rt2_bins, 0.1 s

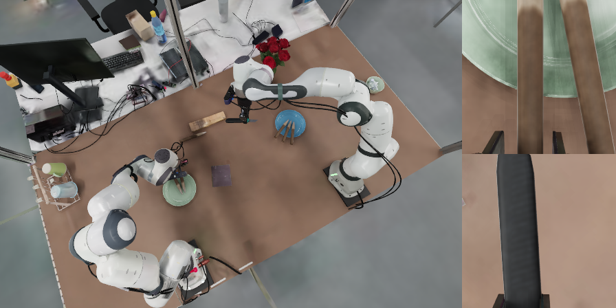R 498 -116 234, -36 7 -93, 65 -69 -30, 26. L 491 340 44, 12 -3 -99, 21 98 0, 41. Camera 56 210 1343, 26 -14 -96, -46 -89 0

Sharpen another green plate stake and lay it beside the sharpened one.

0 128 128 128 128 128 128 255 128 128 128 128 128 128 139
